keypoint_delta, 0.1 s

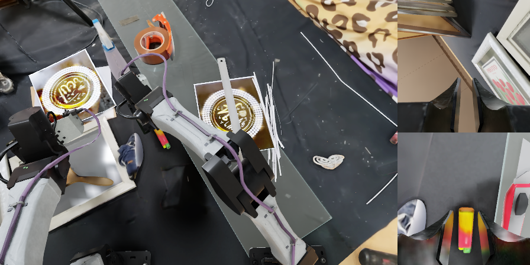R -139 731 318, -22 90 38, 86 0 51, 34. L -446 595 203, -69 55 47, 32 82 -48, 15. Camera 762, 0 93 37, 100 0 0

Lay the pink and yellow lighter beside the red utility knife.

R518451488504497507497497501 L500500500502503498499496502
